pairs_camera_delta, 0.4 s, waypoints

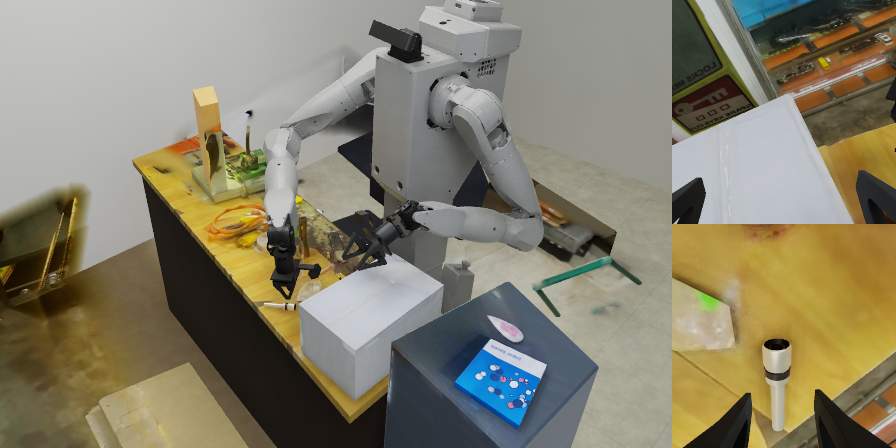R -143 206 1863, 7 83 55, -20 56 -81, 38. L 47 101 1677, -77 60 -20, -41 -23 88, 89. Camera 1300, 0 -83 -56

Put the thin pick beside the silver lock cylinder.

R: position x=+62 y=-24 z=+43 rotation rx=-5.2 ry=+7.8 rz=+8.9 grip=+1 | L: position x=+0 y=+0 z=+0
